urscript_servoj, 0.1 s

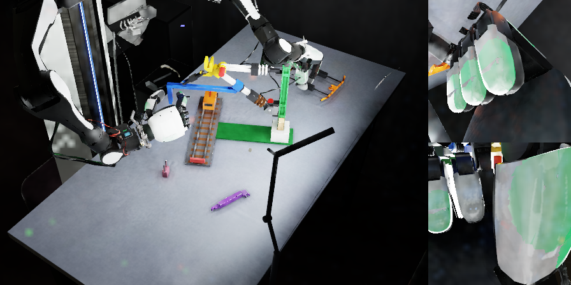R joints -63 -77 67 -8 77 8, 270 -11 142, -42 79 44, -89 -44 -6, 33, tips 33 101 73, 35 44 78, 22 75 8, 38 73 -4, 53 71 -16. L joints 30 -83 107 50 80 -58, 518 392 25, 48 -4 -88, 7 100 -1, 13, tips 28 -92 77, 26 -53 78, 19 -74 16, 36 -73 4, 52 -73 -7. Camera 999 -866 1044, -40 59 -70, 83 56 0
servoj([-1.0938, -1.3460, 1.1691, -0.1412, 1.3475, 0.1358]) # right
rq_move(166) # right
set_thumb([0.033, 0.101, 0.073]) # right
set_index([0.035, 0.044, 0.078]) # right
set_middle([0.022, 0.075, 0.008]) # right
set_ring([0.038, 0.073, -0.004]) # right
set_little([0.053, 0.071, -0.016]) # right
servoj([0.5267, -1.4413, 1.8748, 0.8691, 1.4042, -1.0122]) # left
rq_move(221) # left
set_thumb([0.028, -0.092, 0.077]) # left
set_index([0.026, -0.053, 0.078]) # left
set_middle([0.019, -0.074, 0.016]) # left
set_ring([0.036, -0.073, 0.004]) # left
set_little([0.052, -0.073, -0.007]) # left

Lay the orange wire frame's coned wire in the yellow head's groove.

servoj([-1.1098, -1.3237, 1.2195, -0.1648, 1.3747, 0.1908]) # right
rq_move(138) # right
set_thumb([0.033, 0.102, 0.073]) # right
set_index([0.035, 0.043, 0.078]) # right
servoj([0.4024, -1.3594, 1.7727, 0.9311, 1.4578, -0.9031]) # left
rq_move(253) # left
